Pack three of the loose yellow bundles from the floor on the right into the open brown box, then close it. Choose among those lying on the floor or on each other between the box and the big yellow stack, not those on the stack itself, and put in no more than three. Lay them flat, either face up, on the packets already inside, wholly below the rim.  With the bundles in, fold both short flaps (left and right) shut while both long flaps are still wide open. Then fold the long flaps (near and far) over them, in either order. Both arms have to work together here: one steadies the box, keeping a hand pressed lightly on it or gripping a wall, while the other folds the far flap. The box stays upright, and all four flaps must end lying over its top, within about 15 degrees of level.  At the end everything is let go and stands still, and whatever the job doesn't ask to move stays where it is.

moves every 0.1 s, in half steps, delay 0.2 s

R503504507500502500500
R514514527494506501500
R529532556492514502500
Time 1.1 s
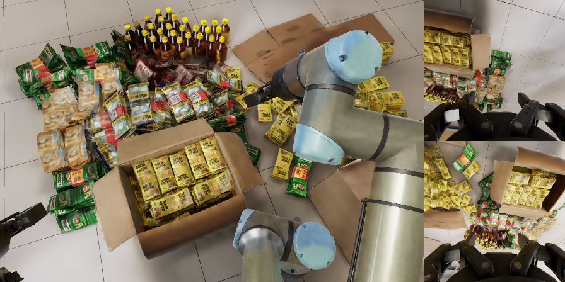C565 R530649353473588539416498446087 L401648272475587543414501449088

R545552587486524503500
R558574608483532504500
R571600626478538505500
R581624635476542504500
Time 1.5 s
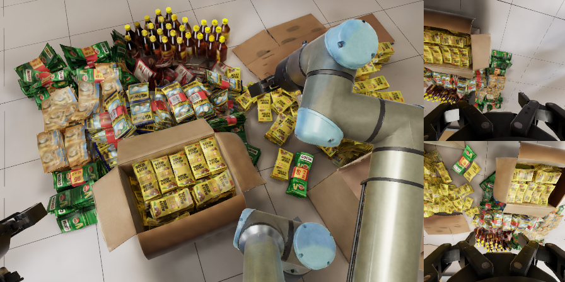C565 R535655364475590537411494455087 L401648272475587543414501449088

R589648637475546503500
R594674633473550502500
R598696624473552502500
R597716609474554500500
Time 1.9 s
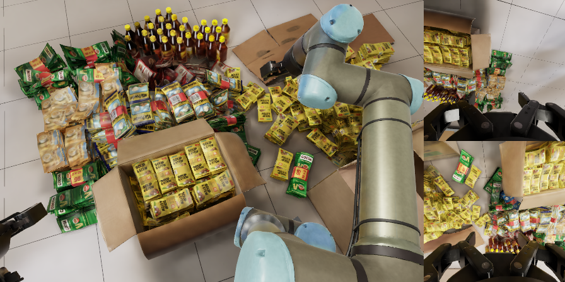C565 R550678388482594529403487481087 L401648272475587543414501449088

R594728588475554499500
R588736566475554499500
R580736545476554497500
R572730524479550496500
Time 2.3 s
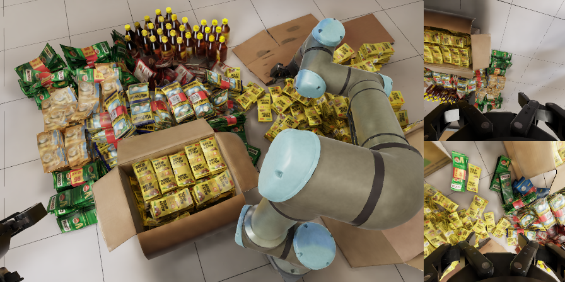C565 R567716407490598518402487517087 L401648272475587543414501449088

R561718505480546495500
R551698489482540496500
R539672479484536495500
R530638478489530495500
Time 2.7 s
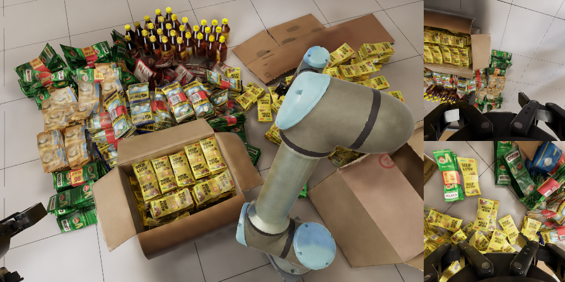C565 R578753411496600508410492544087 L401648272475587543414501449088

R523604479493522496500
R514564485495514497500
R507530493498506499500
R501508498
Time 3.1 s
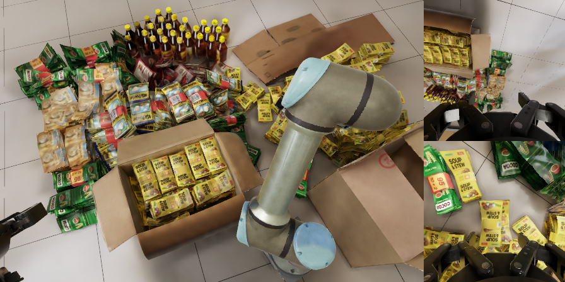C565 R584779408499600501421499561087 L401648272475587543414501449088

hold
hold
hold
R503512495500500500493
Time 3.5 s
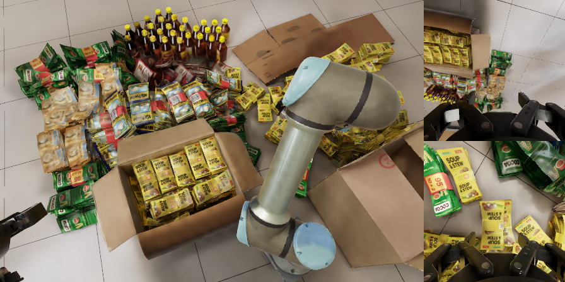C565 R585783407500600500422500563087 L401648272475587543414501449088

R506522490500500500493
R506524490500500500493
R508524491
R508526491
R506526490
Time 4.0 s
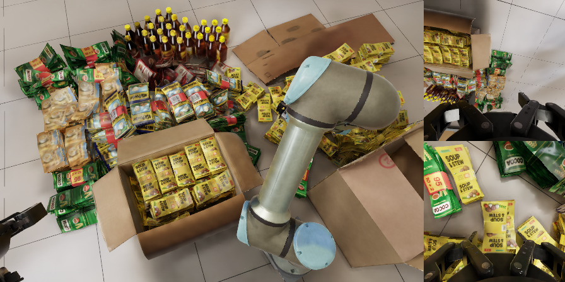C565 R586786406500600500422500563080 L401648272475587543414501449088

R503526495
R501528498
R500534500
R502528501
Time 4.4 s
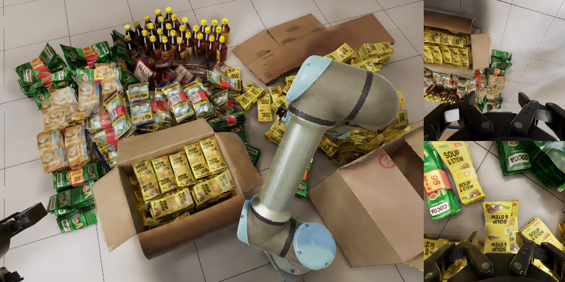C565 R587791404500600500422500563080 L401648272475587543414501449088

R501528503
R501528503
R499532502
R500526500
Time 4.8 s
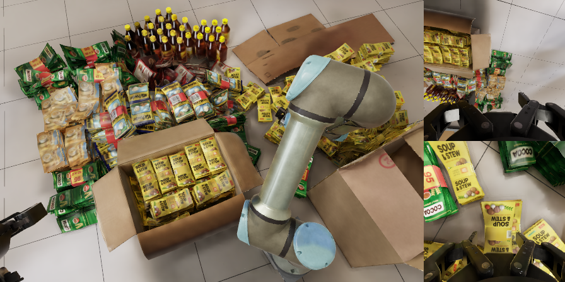C565 R587796404500600500422500563080 L401648272475587543414501449088

R500520500
R501516503
R501510503500498500460
R501506503500498500460
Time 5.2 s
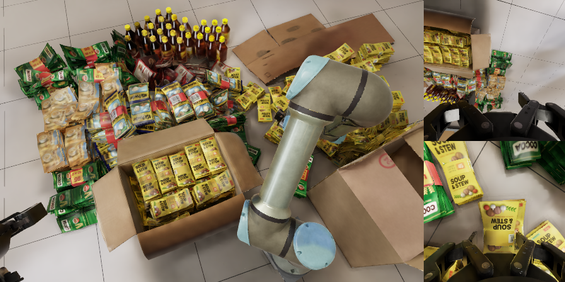C565 R587801404500600500422500563080 L401648272475587543414501449088

R500500500500500500460
R499500502500500500460
R499500502500500500460
R500500500500500500460
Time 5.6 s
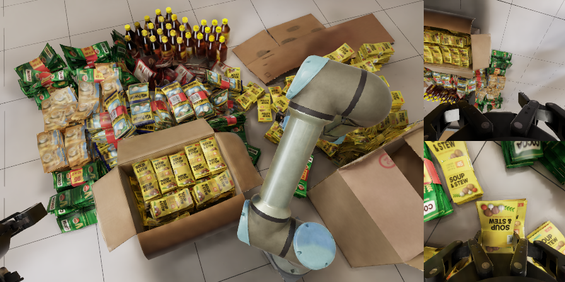C565 R587802404500600500422500563064 L401648272475587543414501449088

R500500500500500500460
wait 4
R500462500
R500426500
R499384502500484500490
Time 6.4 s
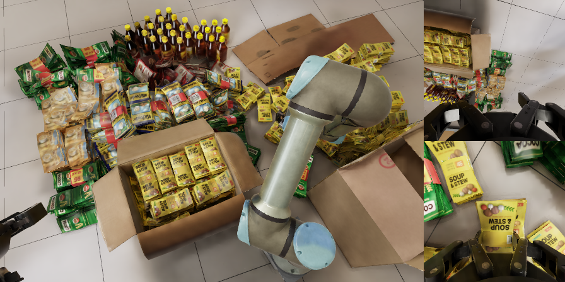C565 R587801404500600500422500563063 L401648272475587543414501449088

R499372502500466500490
R489364491500454500490
R480368478500452500490
R462380458502454501490
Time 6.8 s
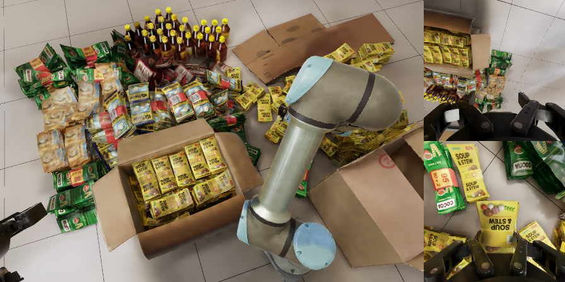C565 R586783404500600499415500552063 L401648272475587543414501449088

R452390445502454501490
R435404430502460501490
R433410426501464498490
R429416421501466498490
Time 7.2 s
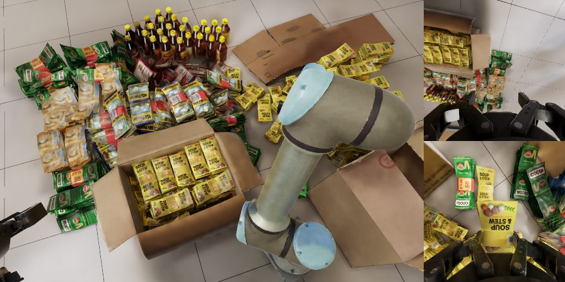C565 R581764397499600499404499529063 L401648272475587543414501449088

R432416420501464498490
R430416419500464500490
R432416420500464500490
R431416422500466500490
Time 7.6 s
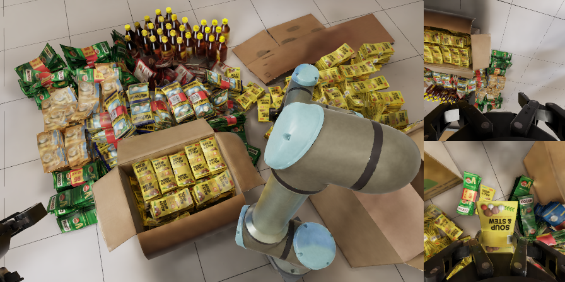C565 R567747381500600499400500504063 L401648272475587543414501449088

R431416422502466501490
R430416419502466501490
R430416419500464500490
R432420423500466500490
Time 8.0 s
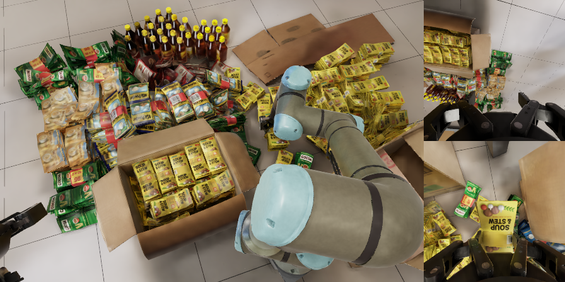C565 R555732367500600499402500483063 L401648272475587543414501449088

R436424425500466500490
R460450454503480499490
R481476481501490498490
hold
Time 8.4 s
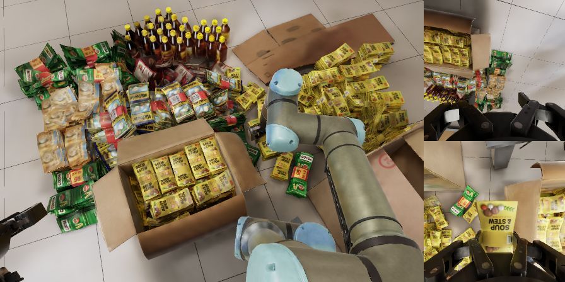C565 R544718353500600499407499463063 L401648272475587543414501449088

hold
hold
hold
R492500502
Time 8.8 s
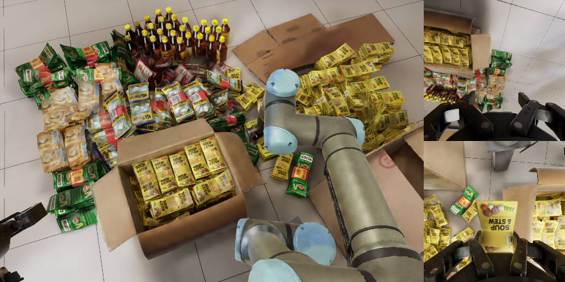C565 R542717352500600499408500461063 L401648272475587543414501449088

R469502504
R436506508
R400510509
R370516505
R340524493
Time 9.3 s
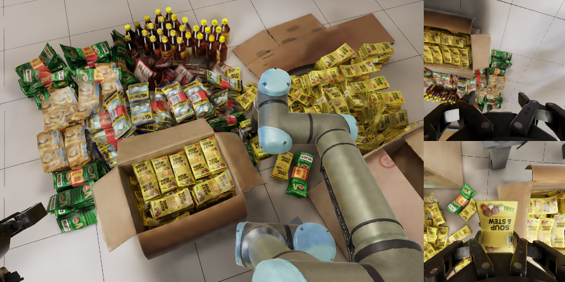C565 R535718353500600499408500461063 L401648272475587543414501449088

R318530475
R301536453
R296542431
R296548407
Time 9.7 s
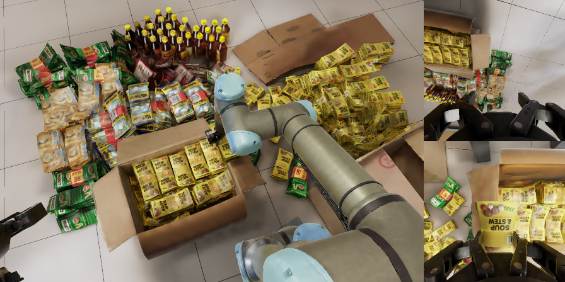C565 R506722351500600499408500461063 L401648272475587543414501449088

R308550389
R325550376
R351548373
R380544382
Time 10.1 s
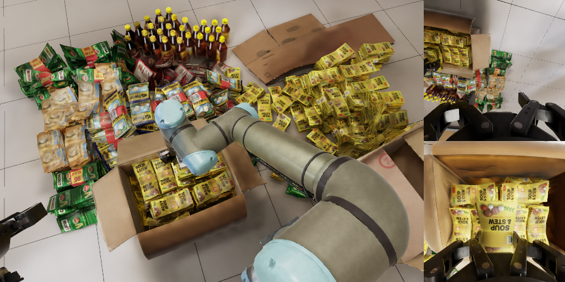C565 R471730334501600499408500461063 L401648272475587543414501449088

R412534403
R447522437
R477510472
R494504494
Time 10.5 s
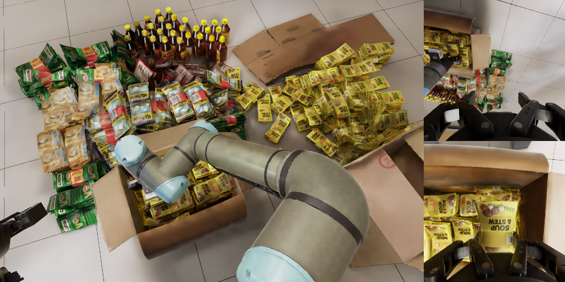C565 R450737314501600499408500461063 L401648272475587543414501449088

hold
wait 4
R500512500
R500524500
R501534498
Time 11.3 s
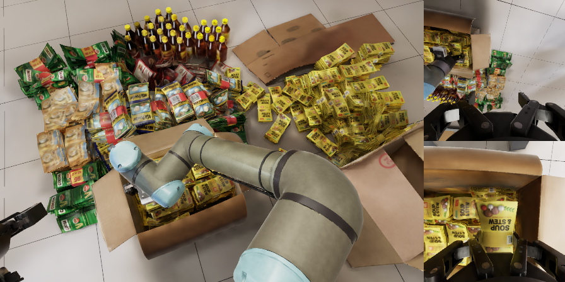C565 R448738312501600499408500461063 L401648272475587543414501449088

R501534498
R501534498
R503536499
R503530499
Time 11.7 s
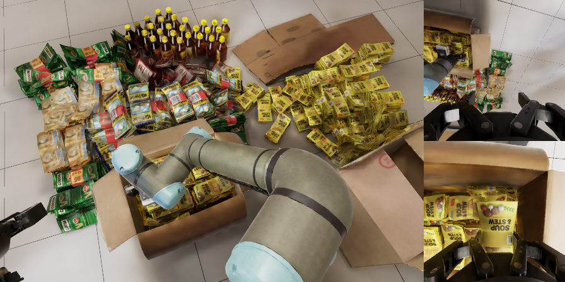C565 R448743312500600500408500461063 L401648272475587543414501449088

R503524499
R503512499500500500516
R503506499500500500516
R503500499500500500516
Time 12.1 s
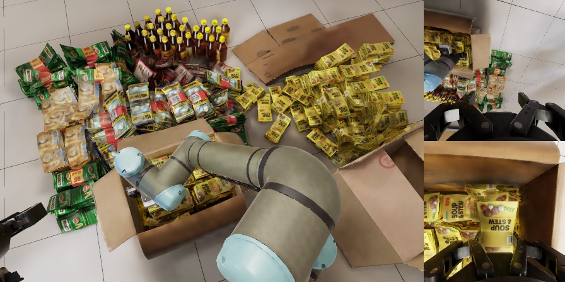C565 R448748312500600500408500461063 L401648272475587543414501449088

R501498498500500500512
R501496498
R501494498
R502464501
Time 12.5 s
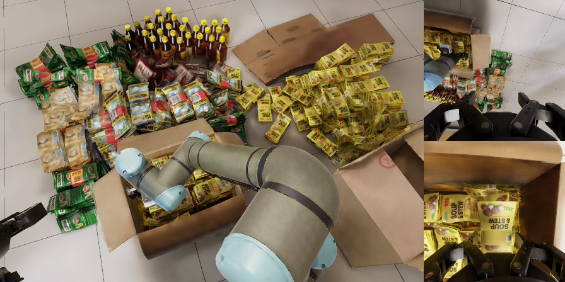C565 R448749312500600500408500461079 L401648272475587543414501449088

R502434501
R515404518
R528398531
R548406555
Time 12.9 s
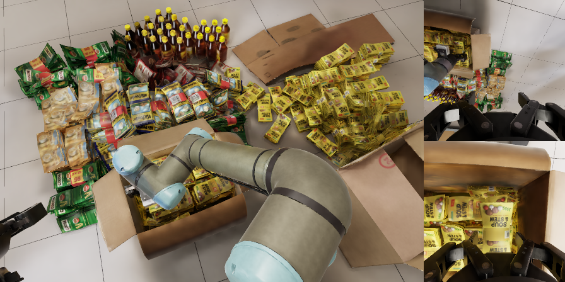C565 R449741312501600499408500461079 L401648272475587543414501449088

R559418565
R567430574
R568430573
R565434570
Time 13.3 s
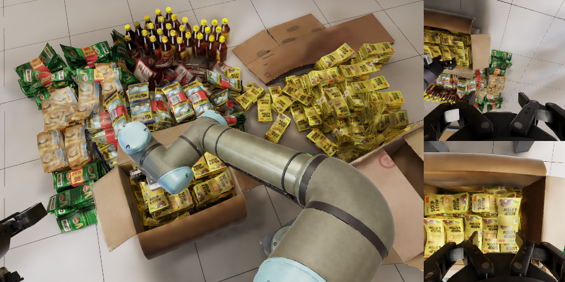C565 R457726321500600499408500461079 L401648272475587543414501449088

R564436568
R538460542
R516480519
hold
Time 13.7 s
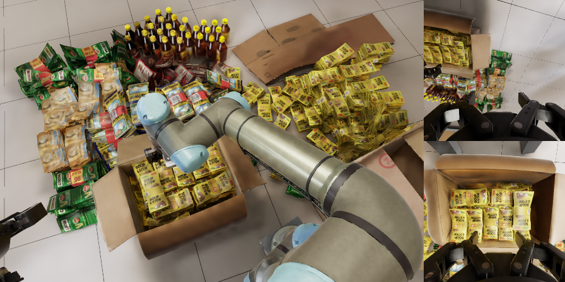C565 R468714333500600499408500461079 L401648272475587543414501449088

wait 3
R503506518
R510526572500506500500
R527556651500512500500
R556590725500518500500
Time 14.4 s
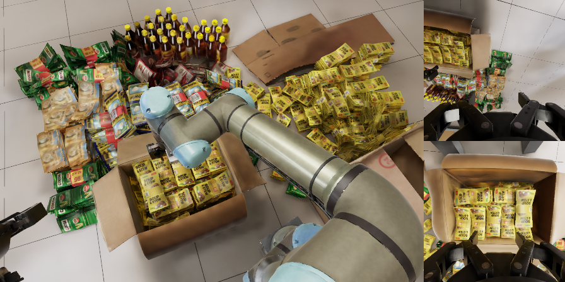C565 R469713335500600499408500461079 L401648272475587543414501449088

R600622776500522500500
R581590689500514500500
R620610698500516500500
R669640714500518500500
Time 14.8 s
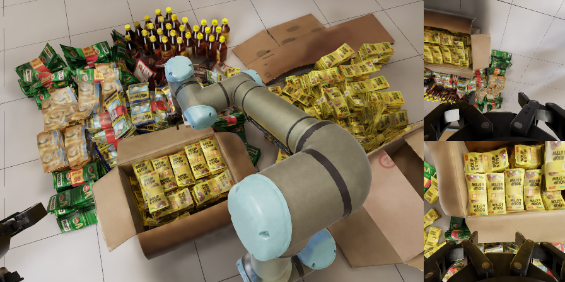C565 R478727369500600500405500469079 L401648272475587543414501449088

R654626692500518500500
R681638661500518500500
R715654647500518500500
R697640631500516500500
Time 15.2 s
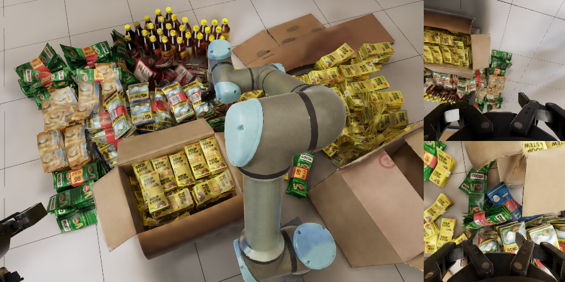C565 R505751408500600500402500481079 L401648272475587543414501449088

R686630591500514500500
R683626566500514500500
R665612557500512500500
R621584528498508499500
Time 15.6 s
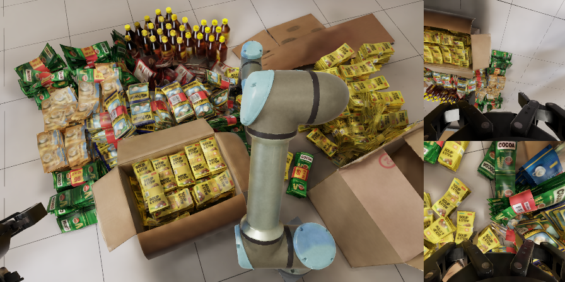C565 R540775430500600500400500490079 L401648272475587543414501449088

R576554514500506500500
R565546512
R516512501
hold
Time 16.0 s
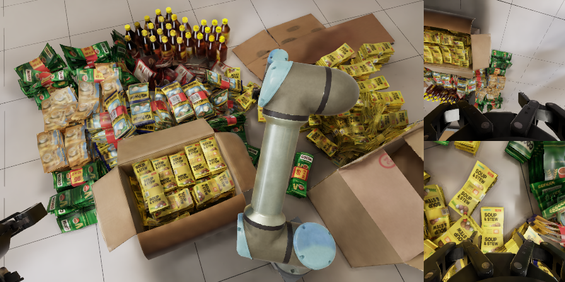C565 R562790436500600500400500497079 L401648272475587543414501449088

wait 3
R499500502
R496498510500508500500
R490496520500518500500
R483494527500530500500
R476492535500536500500
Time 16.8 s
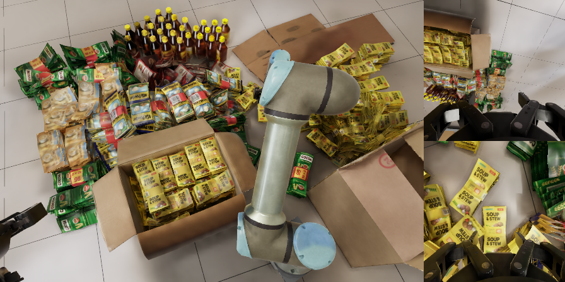C565 R563791437500600500400500500079 L401648272475587543414501449088

R471488539499542502500
R469486542499546502500
R467486543499550502500
R467484543498550499500
